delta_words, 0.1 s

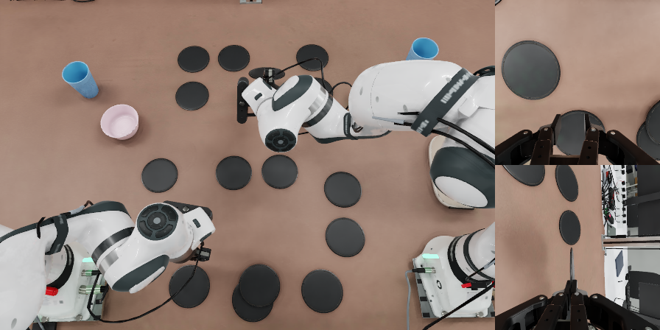R 44 895 621, -6 53 84, 3 -84 54, 5. L -172 954 109, -1 100 -4, 98 0 -17, 36. Camera 1032, -1 93 36, 100 2 0

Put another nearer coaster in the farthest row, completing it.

R left 6 down 14 away 28 tipnear 1 ccw 2 tipleft 3 close 5 L right 1 near 1 tipaway 0 close 1
